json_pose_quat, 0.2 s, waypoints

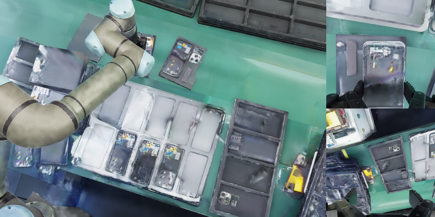R 374 -327 422, 47 0 -88, -2 100 -1, 88. L 722 382 48, -1 0 -100, -44 90 1, 69. Camera 295 -78 1383, 22 15 -96, 58 -82 0
{"right": {"position": [0.374, -0.327, 0.422], "rotation": [0.240, -0.010, 0.971, -0.002], "gripper": 0.088}, "left": {"position": [0.722, 0.382, 0.048], "rotation": [0.002, 0.227, -0.974, -0.003], "gripper": 0.069}}

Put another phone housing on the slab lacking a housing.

{"left": {"position": [0.722, 0.383, 0.039], "rotation": [0.000, 0.223, -0.975, -0.002], "gripper": 0.067}}
